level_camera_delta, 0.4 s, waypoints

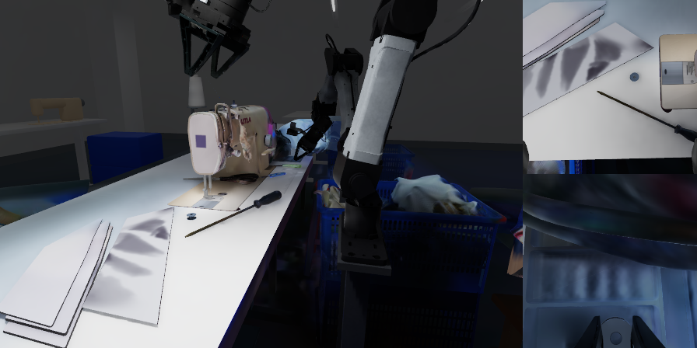R 144 255 1258, -57 81 13, 25 2 97, 19. L -96 -40 560, -44 89 11, 26 1 97, 98. Camera 265, 0 25 97, 100 0 0

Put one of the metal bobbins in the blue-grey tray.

R498500499499500501481 L500500500
